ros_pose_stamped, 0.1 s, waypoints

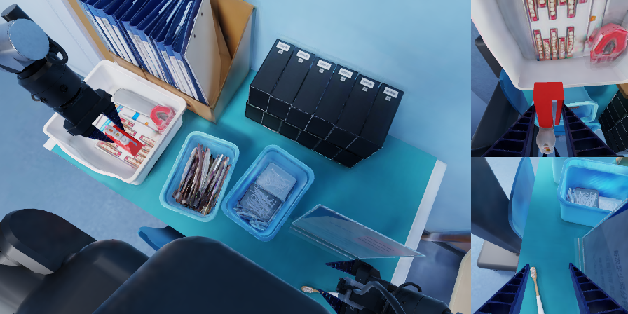R 205 -207 156, -6 67 -74, 99 12 3, 58. L 245 407 196, -2 -37 -93, 100 -6 1, 38. Camera 150 0 867, 27 16 -95, 50 -87 0
right_pose: {position: {x: 0.2049, y: -0.2068, z: 0.1564}, orientation: {x: -0.612, y: -0.703, z: -0.253, w: 0.262}}
right_gripper: {position: 0.0578}
left_pose: {position: {x: 0.2446, y: 0.4070, z: 0.1961}, orientation: {x: 0.717, y: 0.671, z: -0.135, w: 0.132}}
left_gripper: {position: 0.0380}

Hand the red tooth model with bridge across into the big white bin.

right_pose: {position: {x: 0.2037, y: -0.2248, z: 0.1414}, orientation: {x: -0.609, y: -0.711, z: -0.241, w: 0.255}}
right_gripper: {position: 0.0576}
left_pose: {position: {x: 0.2414, y: 0.4225, z: 0.1761}, orientation: {x: 0.708, y: 0.681, z: -0.134, w: 0.131}}
left_gripper: {position: 0.0000}
